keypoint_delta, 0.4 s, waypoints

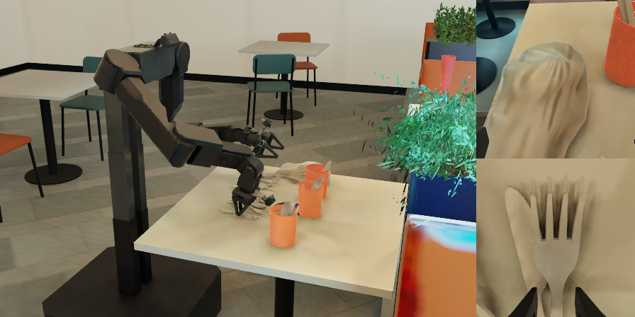R 8 814 1695, -25 96 11, -43 0 -90, 25. L 162 716 2045, 88 38 -28, -31 2 -95, 99. Camera 833, 0 34 94, 100 0 0

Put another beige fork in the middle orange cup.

R500503501497501493503500504
